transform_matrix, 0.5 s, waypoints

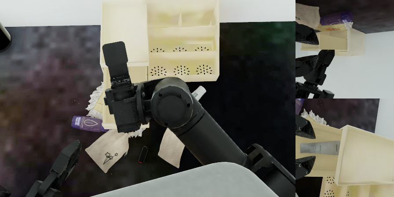R 455 67 106, 50 8 -87, 19 -98 2, 40. L 300 185 117, 87 -49 -1, 1 0 100, 23. Camera 147 8 883, 34 -1 -94, -2 -100 0
right matrix: 0.848 0.186 0.496 0.455 0.170 -0.982 0.077 0.067 0.501 0.020 -0.865 0.106; gripper: 0.040
left matrix: 0.493 0.006 0.870 0.300 0.870 0.000 -0.493 0.185 -0.003 1.000 -0.005 0.117; gripper: 0.023

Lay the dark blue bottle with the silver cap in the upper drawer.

right matrix: 0.796 0.130 0.591 0.404 0.086 -0.991 0.102 0.012 0.599 -0.030 -0.800 0.159; gripper: 0.039
left gripper: 0.024
